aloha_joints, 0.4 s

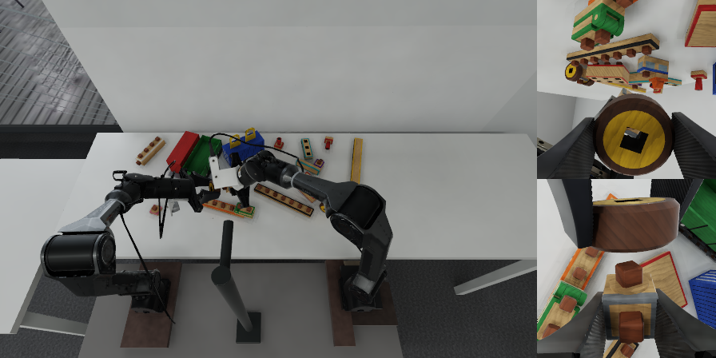R joints 51 106 -81 7 41 -63, 286 70 141, 27 42 -87, 89 23 39, 31. L joints 4 79 -37 -74 58 -74, 267 131 154, 32 -78 -54, 88 45 -14, 51. Camera -175 -37 889, 54 0 -84, 0 -100 0
[0.065, 1.381, -0.646, -1.291, 1.006, -1.293, 0.56, 0.886, 1.848, -1.415, 0.116, 0.712, -1.096, 0.34]

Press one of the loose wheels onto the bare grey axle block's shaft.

[0.048, 1.426, -0.670, -1.305, 1.029, -1.383, 0.11, 0.894, 1.849, -1.418, 0.108, 0.713, -1.083, 0.00]
